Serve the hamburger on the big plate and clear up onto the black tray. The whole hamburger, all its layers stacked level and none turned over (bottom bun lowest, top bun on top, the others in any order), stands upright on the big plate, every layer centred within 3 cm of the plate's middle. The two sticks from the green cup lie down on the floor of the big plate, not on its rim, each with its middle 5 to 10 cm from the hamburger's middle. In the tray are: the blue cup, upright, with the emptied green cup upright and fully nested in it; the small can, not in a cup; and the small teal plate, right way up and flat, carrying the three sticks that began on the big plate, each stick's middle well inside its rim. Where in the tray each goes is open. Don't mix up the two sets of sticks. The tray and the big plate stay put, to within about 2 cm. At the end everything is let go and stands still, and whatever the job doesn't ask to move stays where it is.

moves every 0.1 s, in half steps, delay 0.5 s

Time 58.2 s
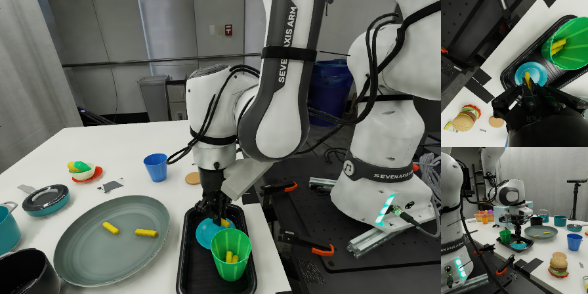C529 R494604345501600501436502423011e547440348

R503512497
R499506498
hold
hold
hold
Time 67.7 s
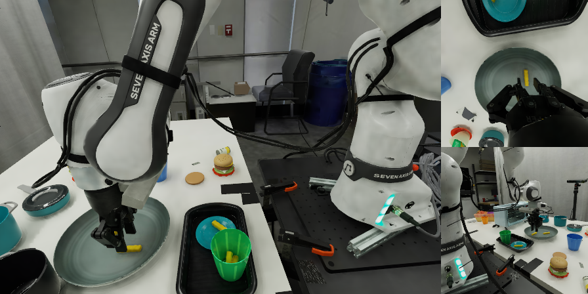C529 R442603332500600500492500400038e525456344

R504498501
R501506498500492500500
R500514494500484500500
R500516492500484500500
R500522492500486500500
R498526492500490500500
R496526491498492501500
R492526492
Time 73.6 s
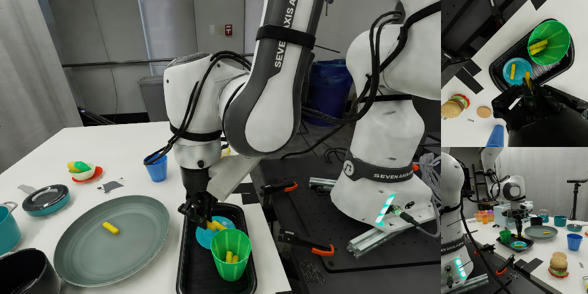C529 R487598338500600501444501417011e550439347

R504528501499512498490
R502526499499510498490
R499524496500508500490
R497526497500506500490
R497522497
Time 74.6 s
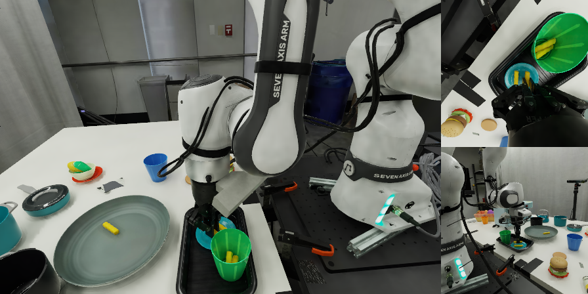C529 R490606339500600501436500423011e543443345

R495508497499506498514
R497506497499504498509
R499504498500502500509
hold
hold
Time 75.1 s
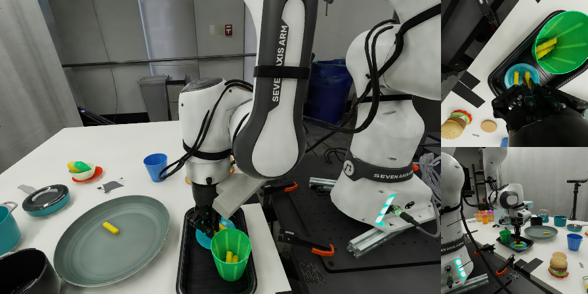C529 R490607339500600501435500424011e541443345

hold
hold
hold
hold
hold
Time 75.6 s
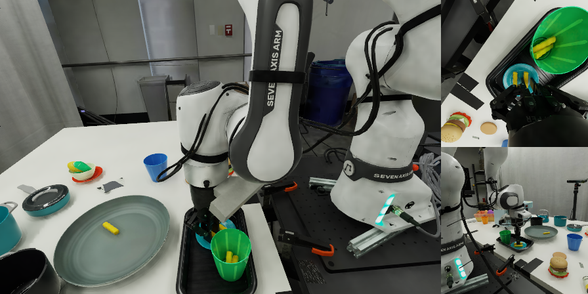C529 R489609339500600500434500425020e540444344

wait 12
R499476502
R499456502
R474428505499496498500
R452404507501492498500
R428414509501490498500
R410436511501490498500
R405462515501488496500
R427488513502490493500
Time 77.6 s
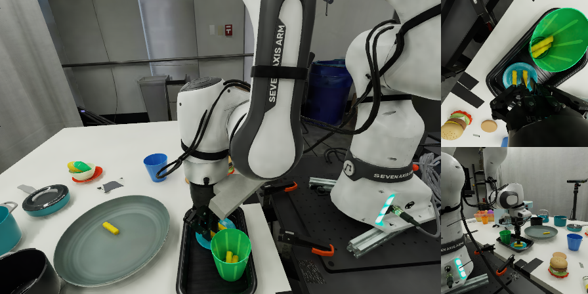C529 R488606339499600500433499425020e542443345

R422504517502490493518
R414514519504490493518
R402520522504490493516
R416522520502492493507
R412524521502492493500
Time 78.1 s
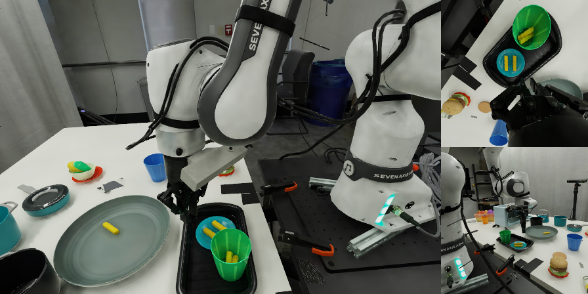C529 R476592339497600499436497423020e550439347

R408524520502492493500
R397520519502490493500
R415520514502492493500
R412522513502492493500
R409526514502492493500
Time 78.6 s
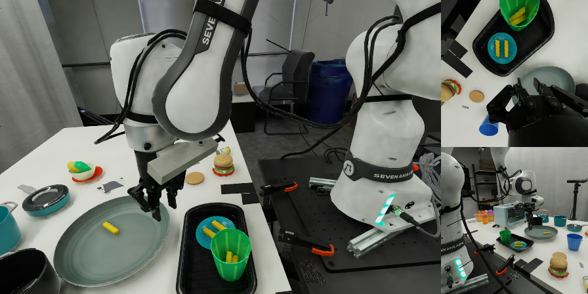C529 R462590341497600500438498421038e544442347

R398526515502490493500
R415526514500492494500
R417534516500492494500
R425542514500492494500
R428544509500490492500
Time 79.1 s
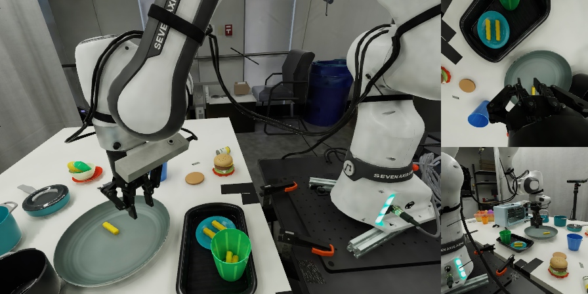C529 R448590343497600500440498420038e536447346

R434544507500492492500
R441540503500492494500
R457534501498494494500
R471536499498494494500
R480536501498494494500
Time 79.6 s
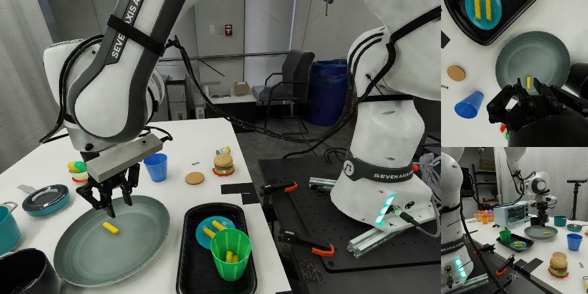C529 R435592345497600501443499418038e528453346

R484538500498494494500
R485538500498496494500
R485540500498496494500
R484540500498496494500
R485536500499496496500
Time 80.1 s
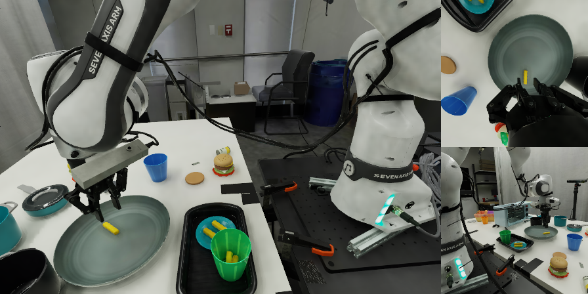C529 R427596346497600501444500417038e522458346

R485530500499496496500
R487524499497496497500
R487520499
R487518499
R489518499
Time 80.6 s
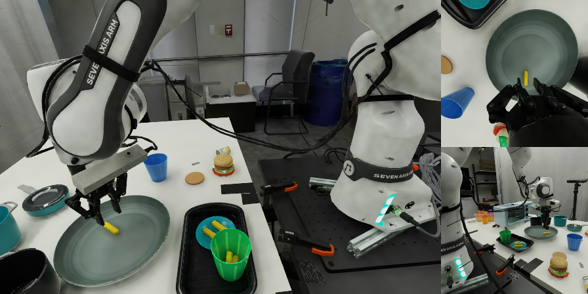C529 R427599346498600501445500417038e520461346

R491518498
R496514499
R498508499
hold
hold
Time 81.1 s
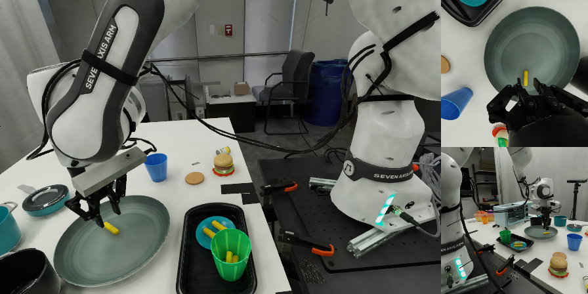C529 R426600346499600501445500416038e519462346

R502494499
R504496499
R504496501
R504496501
R504496501
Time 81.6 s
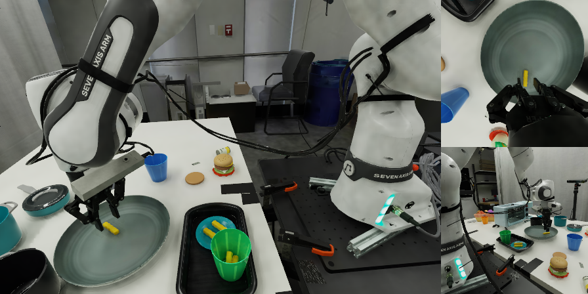C529 R425603346500600500446500416038e517465347

R504496501
R504496501
R504496501
R502508501
R501516502
R501518502
R501524502
R501528502
R498530501
R496532501
R492532502
R490530501
R486524502
R484520500
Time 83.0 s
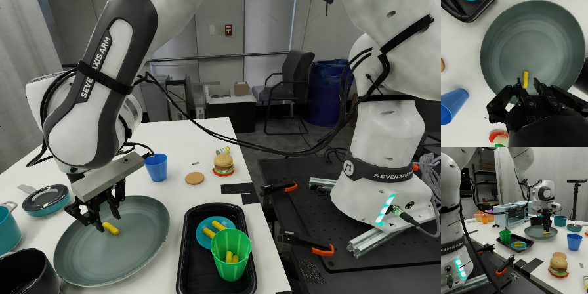C529 R425604346501600500446501416038e517465347

R484516500
R484514500
R484514500
R484514500
R485514500
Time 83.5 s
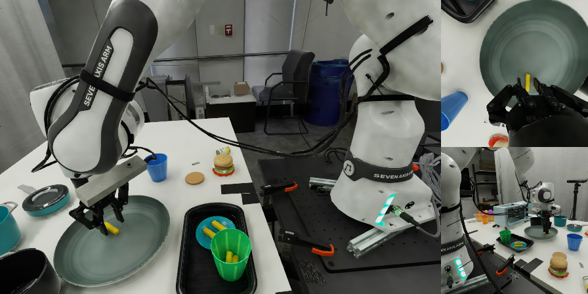C529 R427607346502600500446501416038e516466347

R489510499
R492506500501498502462
R496502499500498500462
R498498499500500500464
R500496500500500500474
R502496499500500500483
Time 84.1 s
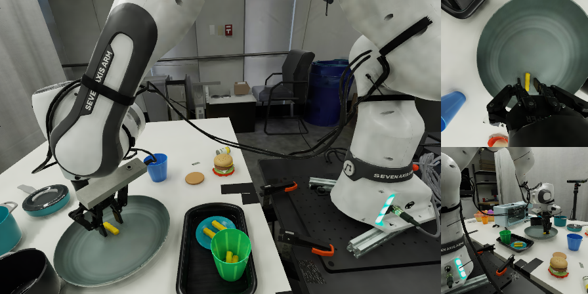C529 R425608346500600500446500416038e515467347

R504498501500500500489
R504498501500500500489
R504498501500500500489
R504498501
R504498499
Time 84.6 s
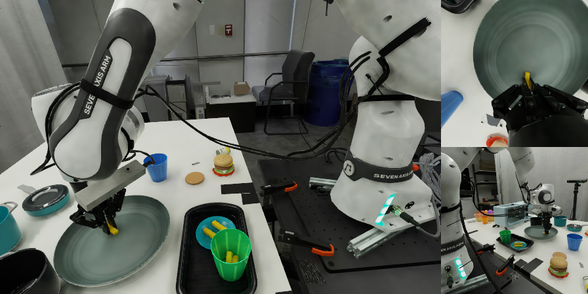C529 R424609346500600500447500415011e514468347

R504498499
R504498499
R504498501
R504498501
R504498501
R504498501
R502498501
R502498501
R502498501
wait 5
R500478500
R500456500
R525424500501504498490
R553400498501506498490
R586412496501508496490
R606432495503510495490
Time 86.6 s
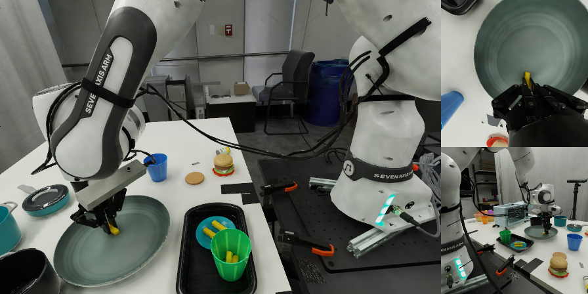C529 R424609346500600500447500415011e515467347

R620456493503510495490
R597476493503510495490
R592488496504508499490
R591494499504510499490
R597496499504510501490
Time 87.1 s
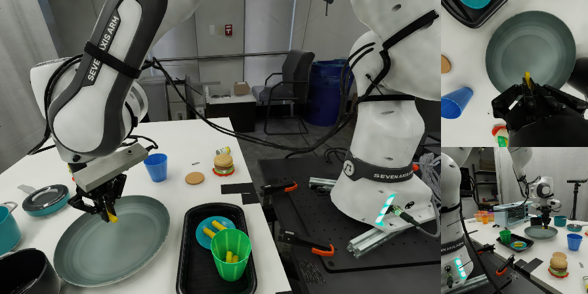C529 R428597346498600499446498416011e522459347

R579496500504508501490
R581492499502508501490
R582490499502508501490
R591490499502510501490
R574490499502508501490
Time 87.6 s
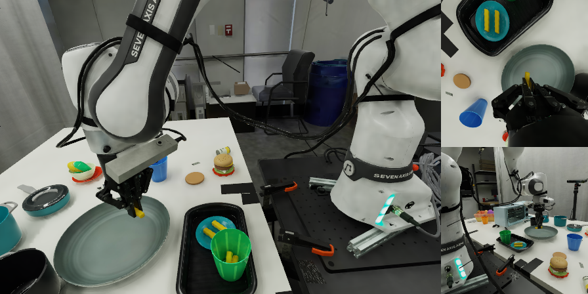C529 R446593344501600499443500418011e533449347

R578490496502508501490
R580490497502510501490
R588492497502510501490
R572492498502508501490
R572500498503508503490
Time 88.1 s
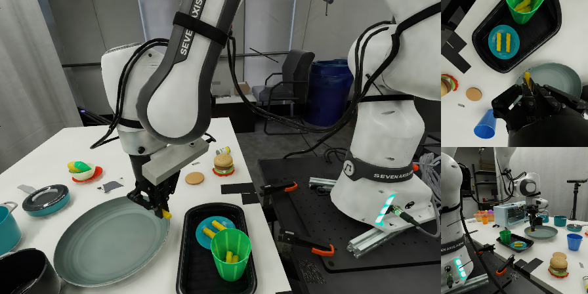C529 R462594343501600499441500419011e541444348

R572510498503510503490
R574516497502510501490
R564516498502510501490
R543522499502508501490
R524526498502508501490
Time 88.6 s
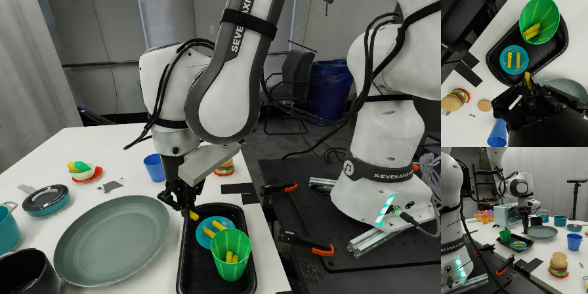C529 R478594342501600499438500421011e549439348

R512530499502508501490
R503532497502506501490
R499534496502506501490
R495530497502506499490
R491528496
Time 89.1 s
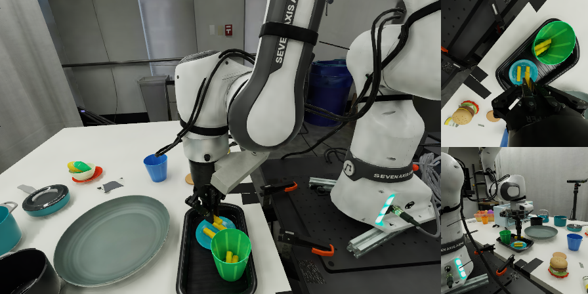C529 R491598342501600500436500423011e552438348

R488528495
R486528495
R486530493
R484526494
R482520494
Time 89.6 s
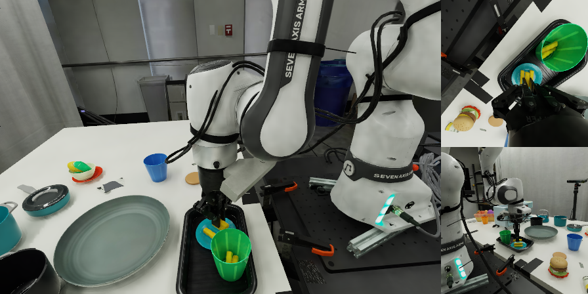C529 R494601342500600500435500424011e550439347

R480516495500506500490
R480512495500506500490
R480510493500506500490
R480510495500506500490
R482510494500506500514
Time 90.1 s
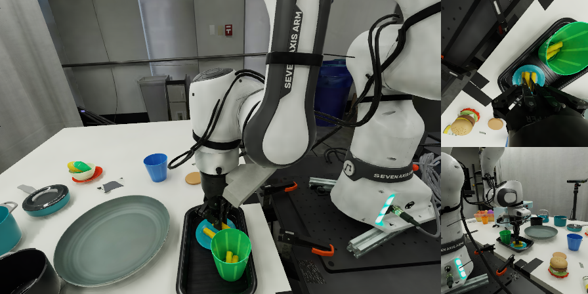C529 R495604342500600501435501424011e547440346

R488510495500504500509
R493506498500502500509
hold
hold
hold
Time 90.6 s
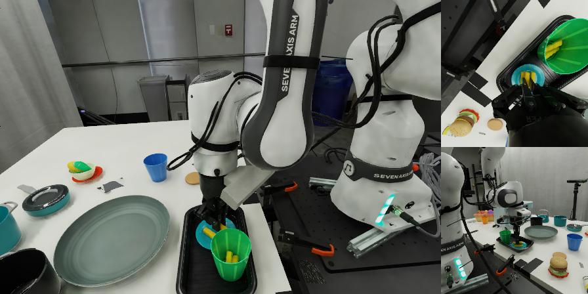C529 R493605342500600501434500425011e545441346

R502496499
R502496499
R502496499
R504496499
R504496499
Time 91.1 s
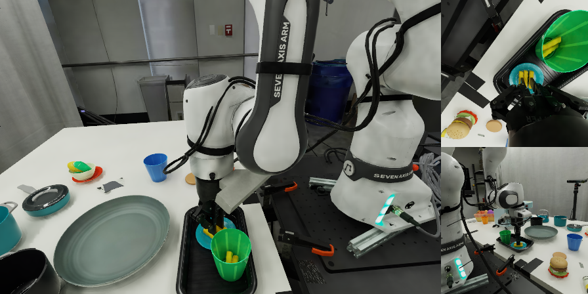C529 R492607342500600501433501426020e543442346

R504496499
R504496499
R504496501
R502496501
R502496501
R502496501
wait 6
R501482502
R501462502
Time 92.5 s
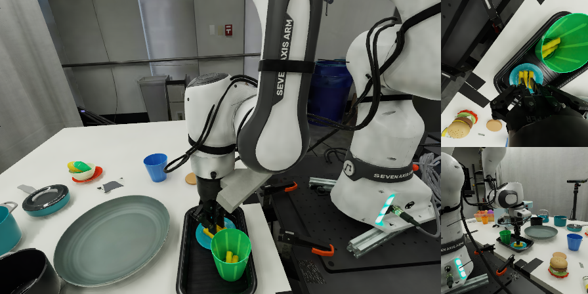C529 R492606342500600501433500426020e544442346

R503430526499504498500
R506406552499508498500
R508414578499510498500
R513432594499508498500
R519454603501506498500
R517476580
R516490583501500498500
R512496586
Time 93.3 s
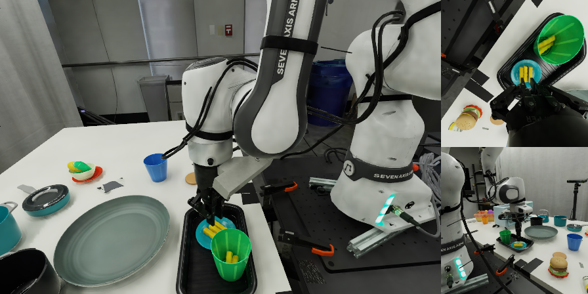C529 R491598345499600500431500428020e551438348

R512500598501500496500
R509500582
R508500585501500496500
R505500588501500496500
R504500600501500496500
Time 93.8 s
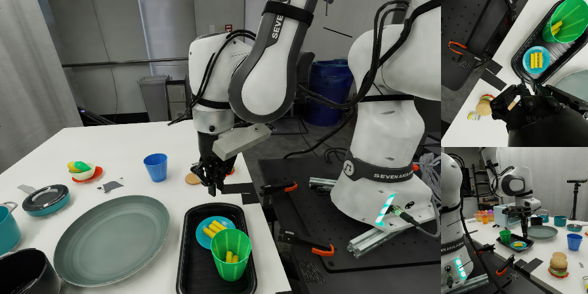C529 R493591359498600500426499433020e562435354

R501500582
R501502589501500496540
R499504591501502496540
R501506603500502494540
R500508587500500494539
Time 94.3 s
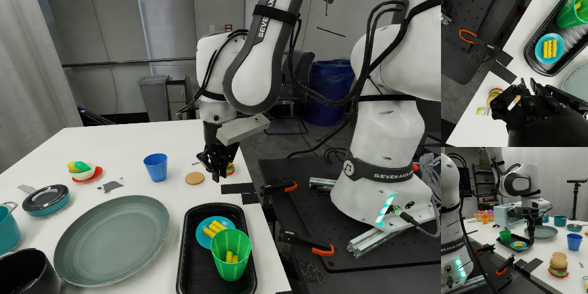C529 R495591374498600500424499435020e563435357

R499510591500500494530
R500510595500502494521
R502512607500502494513
R501510591500500494500
R502512595500500494500
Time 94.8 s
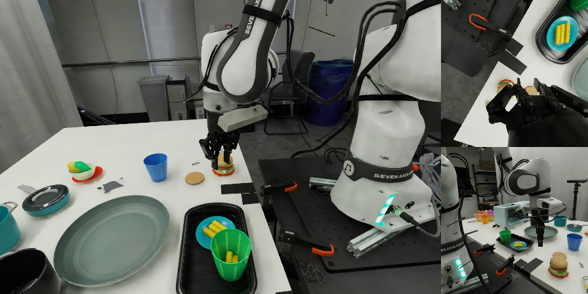C529 R496590388497600500422498437044e563435359

R501512597500502494500
R502512607500502494500
R501512589500500494500
R502514593500500494500
R503516596498502494500
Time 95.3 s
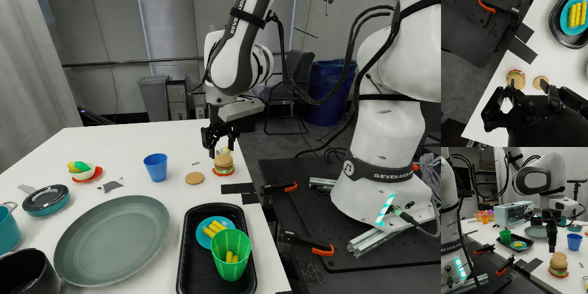C529 R496589402497600501420498440070e560436362

R504516609498502494500
R504516592498500494500
R503526588498500494500
R502534578498500494500
R501538572498500494500
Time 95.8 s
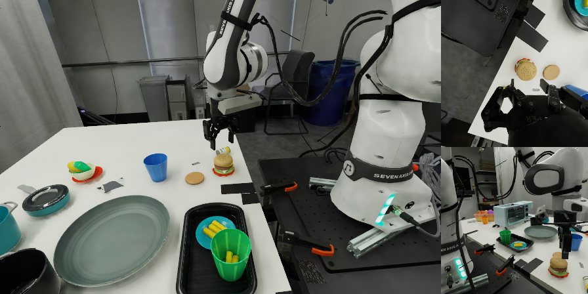C529 R497589416497600501418499443070e556438365

R499538566498500494500
R499536558498500494500
R497530542498498494500
R496530530497498495500
R494532522
